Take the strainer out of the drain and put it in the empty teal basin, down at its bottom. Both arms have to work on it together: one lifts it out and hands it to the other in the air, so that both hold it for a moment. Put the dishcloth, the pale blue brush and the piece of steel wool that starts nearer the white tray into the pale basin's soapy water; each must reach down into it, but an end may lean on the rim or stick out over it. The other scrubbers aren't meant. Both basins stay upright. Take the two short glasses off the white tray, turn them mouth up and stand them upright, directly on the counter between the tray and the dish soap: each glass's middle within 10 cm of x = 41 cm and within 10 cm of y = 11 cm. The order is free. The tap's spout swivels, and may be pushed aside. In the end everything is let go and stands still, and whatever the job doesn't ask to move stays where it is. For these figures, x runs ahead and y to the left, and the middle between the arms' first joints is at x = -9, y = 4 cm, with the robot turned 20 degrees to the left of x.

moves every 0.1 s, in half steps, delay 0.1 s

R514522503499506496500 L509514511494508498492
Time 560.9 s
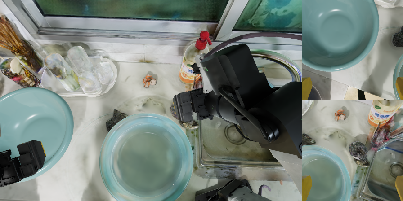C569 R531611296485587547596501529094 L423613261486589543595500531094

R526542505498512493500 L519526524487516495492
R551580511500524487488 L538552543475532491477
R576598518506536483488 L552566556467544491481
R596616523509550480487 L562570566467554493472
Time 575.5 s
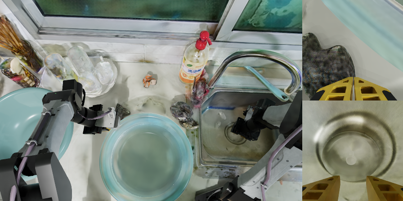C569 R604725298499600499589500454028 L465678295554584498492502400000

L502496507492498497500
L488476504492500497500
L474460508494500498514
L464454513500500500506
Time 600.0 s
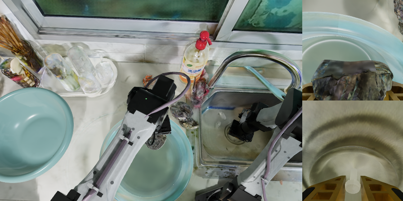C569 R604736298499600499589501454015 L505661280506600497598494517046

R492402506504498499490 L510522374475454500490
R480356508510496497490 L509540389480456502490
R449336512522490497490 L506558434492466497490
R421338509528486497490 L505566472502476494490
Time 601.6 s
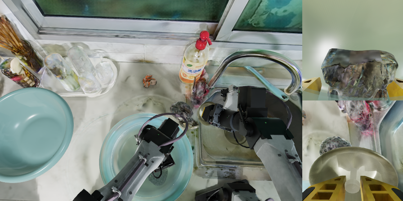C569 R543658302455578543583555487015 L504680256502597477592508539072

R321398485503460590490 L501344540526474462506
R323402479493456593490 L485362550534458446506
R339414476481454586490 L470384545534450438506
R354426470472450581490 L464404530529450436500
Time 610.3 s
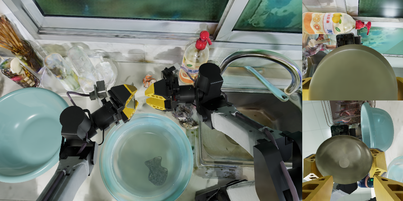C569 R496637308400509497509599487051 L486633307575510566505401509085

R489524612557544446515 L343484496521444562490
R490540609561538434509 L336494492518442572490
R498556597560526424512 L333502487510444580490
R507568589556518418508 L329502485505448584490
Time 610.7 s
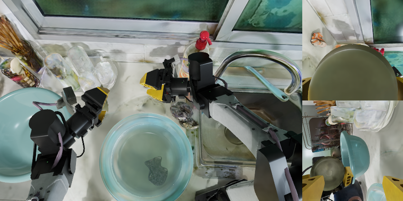C569 R494645320409538517538592498069 L461636305547529583532406515085

R517564580553506415508 L328502485495456589490
R522556571552496412505 L325496486489462592490
R528546565549488413500 L324502482479472592490
R532540562547480415500 L324514475467478590490
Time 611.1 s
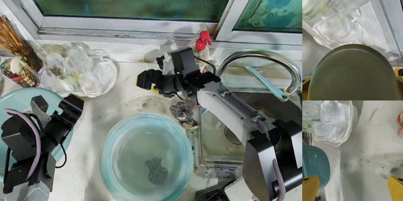C569 R496658326432570523573567513077 L436642300513554583560429537085

R532534560541476417500 L326534470454486584490
R530528559538472420500 L329554462443492578490
R527522556535470423500 L335572451435500571490
R527516556531470428500 L341578447430506562490
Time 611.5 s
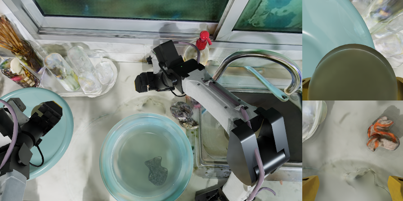C569 R498665331460589524589531533077 L411652294486576564576467556085

R523508550527476441500 L380590456446508547490
R520502545523482453500 L417600469462510536490
R517494536517490470500 L456606481479506523490
R514490528513494481500 L483624475484502509490
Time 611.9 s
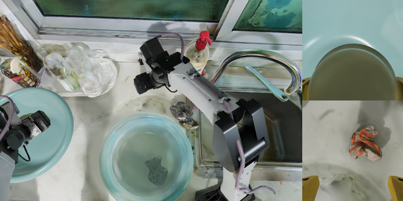C569 R500668335479594528589506546077 L395666292472583549583495556085

R512488521510498491500 L495618471485500501490
R507488517506500494500 L499598472488498498490
R506488515506502496500 L497558478492496499490
R506488515506502496500 L496532480494496500490
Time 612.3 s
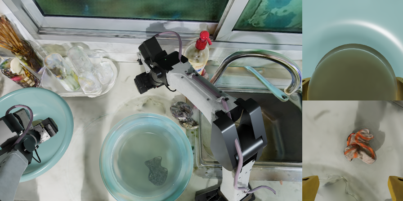C569 R501668336481594530588503547077 L395681290472585546584498555085

R504490512506502496500 L496518482496496499490
R504494508 L497514484496496499490
R503500503 L498516482494496498490
L500516483494496498490
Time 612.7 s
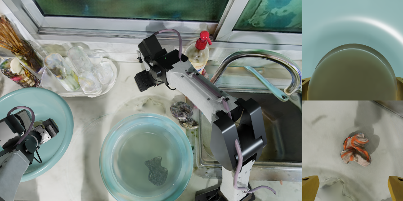C569 R501666338483593532589500547077 L395682290472584545584499555085

L498514487496496499490
L498510489
L498506493
hold
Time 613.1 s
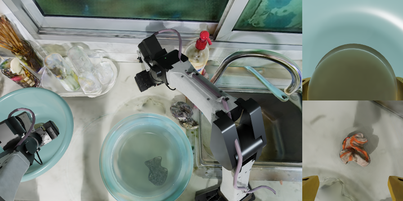C569 R501666338483593532589500546077 L395683288472585544583499556085

hold
hold
hold
R498518506 L499500502500500500514
R498536512 L499500502500500500511
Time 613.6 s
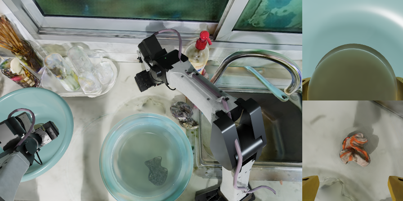C569 R501667338483593532589500546077 L395684288472586543583499556085

R495560520 L499478502500500500510
R497576522 L499458502
R500582519 L498410506
R502582513494500498500 L494362513507500505500
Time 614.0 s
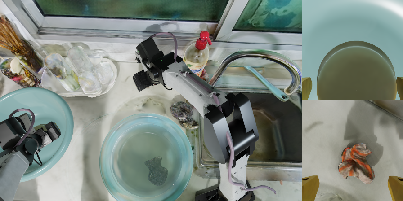C569 R498676342482592534588500547077 L397684285475589537583499556094

R501568509 L494318540520506515500
R502558507 L499296563529514525500
R505536504 L530310578532528530496
R506522500 L562330589531540534500
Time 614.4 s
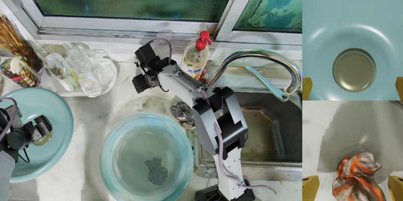C569 R497685344483593532588499547077 L397661290471585545585501553093

R506510500 L588354594528546535500
R506508500 L597364593526548534500
R506508500497500501460 L607382594526546530495
R506508500497500501460 L615394597526546524495
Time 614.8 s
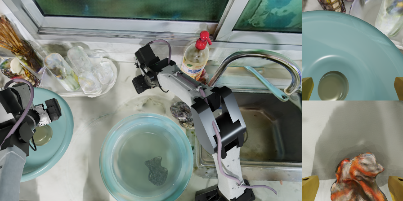C569 R497685344483593532588499547057 L412646305473575560595509531088

R506508500497500501460 L620436592519540513500
R506508500497502501460 L620476592512536502500
R507508498498502499460 L605532576499524489500
R504508495498500499460 L592568559492516480500
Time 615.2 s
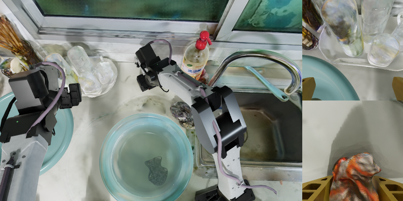C569 R498685345483593533588499547041 L431644319483571568599511512086

R502506494498500499460 L567554540493506477500
R504506495 L551530530500502477500
R504506495 L536496525504502482500
R502506494 L528480522508504488500
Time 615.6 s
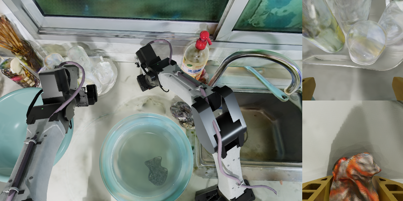C569 R498685345483593533588500547041 L437656322490577563599503512086

R504506495 L525474519507504492500
R502504494 L524474517508506494500
R502504494 L523474519508506494500
R501504496 L522474516508506494500
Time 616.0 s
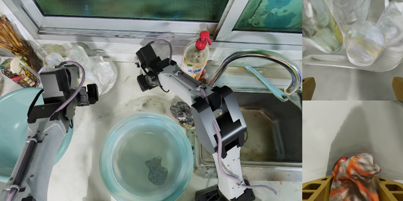C569 R498685345483593533588500547041 L438656322491577563599502512086

R503504497 L518476515506506496500
R501502496 L512484508
R501502496 L505492504
R501502496
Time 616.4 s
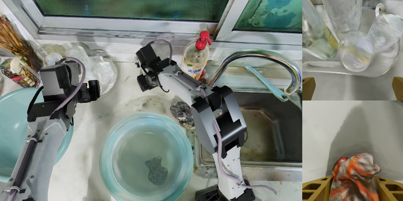C569 R498685344483593533588500547041 L440652325494575566600500510086

R501502496 L501504496
R501502496
hold
hold
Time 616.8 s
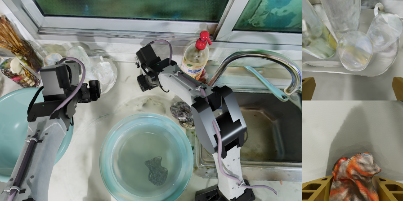C569 R498686344483593532588500547041 L440652324494575566600499510086

R495466507503500503490
R490428518507500505490
R489378513509502505490
R487334514513502506490
R488316481522506503490 L500514513
R486304449529508502490 L502528526
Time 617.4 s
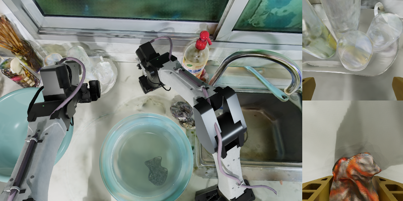C569 R502679338490597522588499547041 L440653324494575566600499510086

R495320405530510498490 L500546542
R496356372525508494490 L499554552
R499388362523504495490 L494552555
R500400365522502497490 L492548552
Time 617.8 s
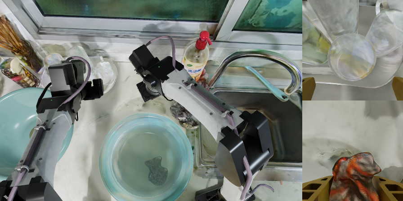C569 R502660316496596526587491548041 L441662332495576564600499509086

R495402367521496505490 L493538546
R490402365521490512490 L493530540
R482418363516486516490 L493514527
R478432357510484520490 L494502517
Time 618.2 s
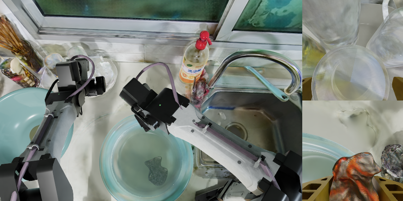C569 R502652290495596528582488556041 L440669337495577564600499509086

R449482391505494523490 L494494511
R422522424501506528490 L494494511506498502500
R417570478500520525490 L495496509
R425602508498528518490 L496498505
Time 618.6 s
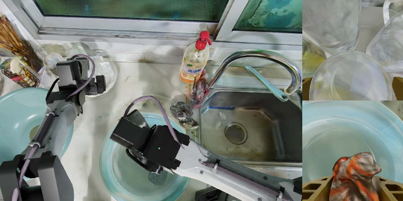C569 R493657275485595527580496560041 L440668338495575566600499509086

R455612514499524510490 L497502501499498502460
R474606508502516507490 L497502501499498502460
R484570503504508508490 L497502501500498500460
R482546504506504508490 L498502499500498500460
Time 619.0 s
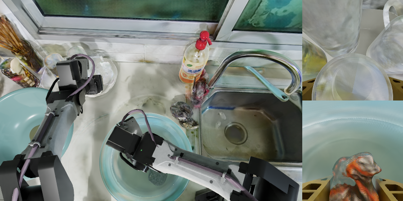C569 R490679276487596526585497552041 L440668339495575566600499509066

R479512505507504511490 L498502499499500502460
R476490509507502511490
R474478508507502511528 L497460509504500501490
R471476509507502511528 L497420522510500501490
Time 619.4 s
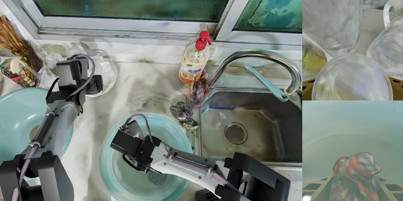C569 R491684276488596526585497552044 L440668339495576565600499510066

R471476509507502511523 L495382520512500502490
R471476509507502511500 L498352518514500503490
R473454510507502511500 L497348503515498499490
R476434509507502509500 L496346494517494493490
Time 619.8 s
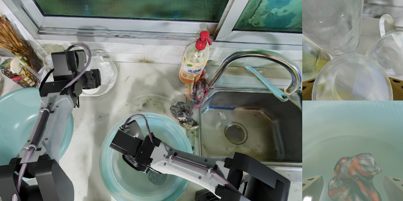C569 R490683276487596526586498551067 L440658340494578563599499510066

R479388512507502511500 L495366471526482473490
R478350516507504517500 L494374456540470452490
R474340533505520542510 L504386444546466433490
R478356545499536563510 L511410436542468421490
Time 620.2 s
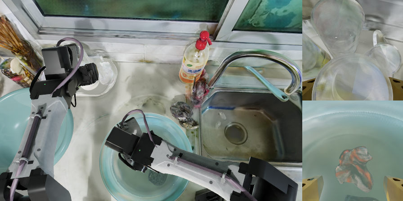C569 R489668276484595526587501550072 L439647336497570571596482521066

R494388549490544571509 L532434443536480413490
R501408547485548573505 L550450447534490408490
R514430534480542571507 L569452452529504404490
R519442530475540572505 L581448454526514401490
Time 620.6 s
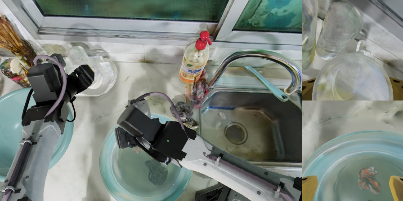C569 R487652286456584532589537527083 L443645331513554583578443525066

R522444529476536576506 L593440456523526402490
R522446527475532578500 L603436453518534405490
R527452526477526579506 L610438445511546407490
R527456526477520579500 L612442439505554411490
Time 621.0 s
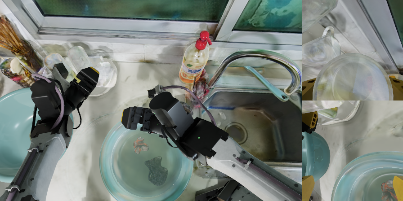C569 R491643296432561540569572507091 L454641329540530587546412509066

R528464522479512573500 L613454431497560416490
R530470519480506569500 L608478427488564424490
R530478512485500562500 L593504433479556440490
R533484509487496557500 L575514437473548455490
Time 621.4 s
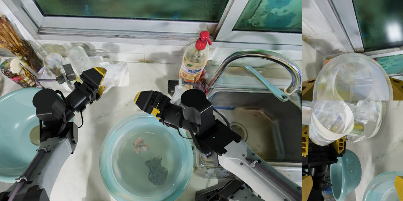C569 R496637304417530547534594500093 L468634324566504575512401494066

R533492503489492549500 L546506452480532472490
R534506501489490543500 L525496464489520483490
R531516496488490534500 L514496473493514491490
R527518495486490527500 L510500476495510496490
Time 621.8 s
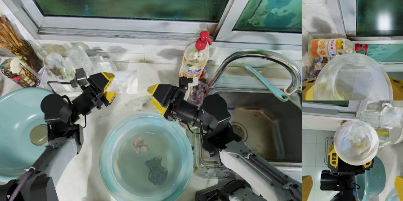C569 R501633307412505547507600504093 L473634321574500567500400501066

R518516491488490515500 L508500477496508499490
R510514491489492507500 L507500479498508499490
R505508491493494502500 L507496481500506500490
R504504495 L505490487
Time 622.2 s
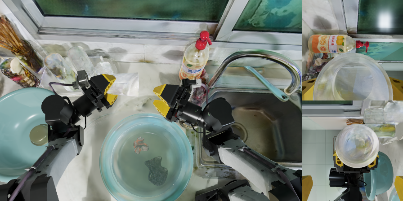C569 R503634306410501544501600500093 L474636319576502565499400504066

R505504498 L501486492
R507504498 L499482496
R505504498 L499482497
R503502499 L499482497
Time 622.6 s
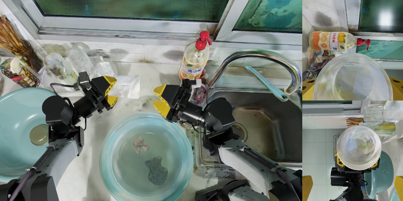C569 R503635306410501543501600499093 L474636318577502564499400504066

L499486497
L500492500
hold
hold
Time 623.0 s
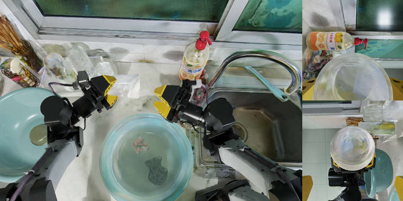C569 R503635306410501543501600499093 L474634318577501564499400502066

hold
R482498509
R464498517
R443496529
R427482540
R420472547509504503500
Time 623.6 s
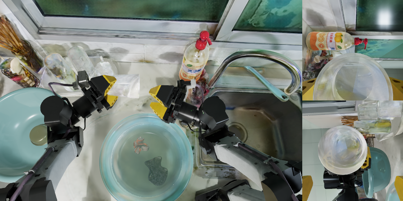C569 R497638308409504541502600495093 L474634318577501564499400502066

R419472550507506505500
R429476545507506505500
R439476540507506505500
R460478529505506504500
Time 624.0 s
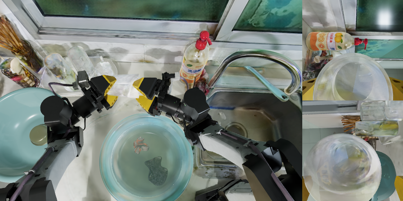C569 R486637314409503541502600497093 L474635318576501564499400502066

R474478519505506504500
R485478514505504504500
R485480512
R484480509
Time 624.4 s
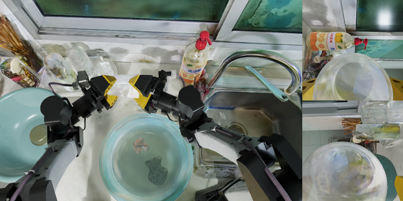C569 R485637315409503542502600497093 L474635318576501564499400502066

R484480509
R487484506503502503460
R492492504502502501460
R497496503500500500460
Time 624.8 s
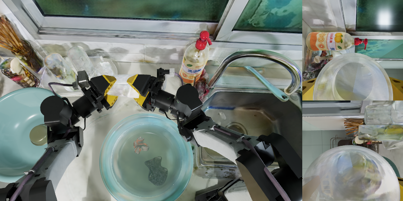C569 R483635316410502543501600499075 L474634318576501564499400502066

R497496503500500500460
R497494503502500501460
R499496502
R499496502
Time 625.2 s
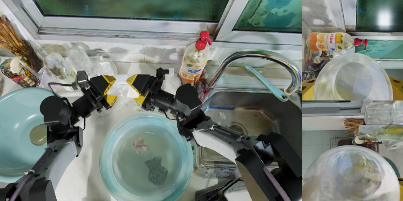C569 R483635316410502543501600499075 L474634318576501565499400502066

R499496502
R499496502
R500496500
R500496500
R500496500
R500496500
R500496500
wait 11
L501500498500502500522
L501500498500502500522
L501502498500502500518
L495500502
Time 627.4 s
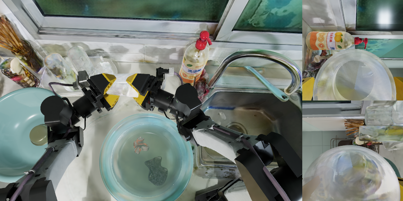C569 R483635316410501543501600499075 L475634317577501563499400502086

L492502504
L492500504
L476500490
L462500476
R506508508498504489490 L438502470499492504500
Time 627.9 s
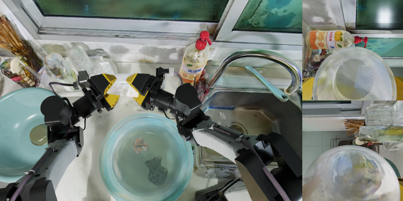C569 R483635316410501543501600499075 L473634317577500563500400501086

R511516517496508480490 L423506465498486506500
R517516536502514463490 L443514506498472523500
R526514553511520451490 L461514552501460539500
R533506571523520434490 L476516581504454561500
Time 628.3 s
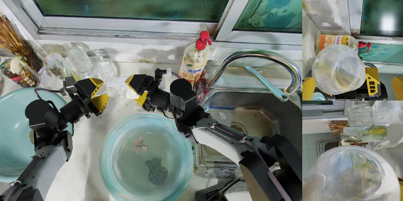C569 R483645318414526544522597487075 L464639316571511570504401511087

R537492583534516421490 L480516595507454577500
R543486589540504408490 L476522583505458589500
R544492593539494399490 L469526572503464594500
R548514588532480395490 L463534557496472596500
